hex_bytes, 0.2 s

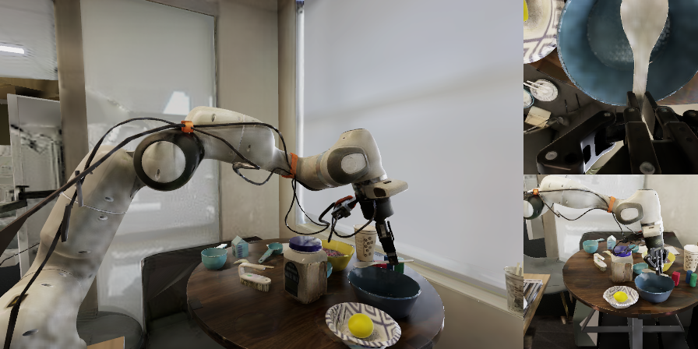R 338 260 642, 28 96 -9, 40 -3 92, 12. Camera 390, 0 6 100, 100 0 0

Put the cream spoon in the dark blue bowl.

851804901800800800FEC
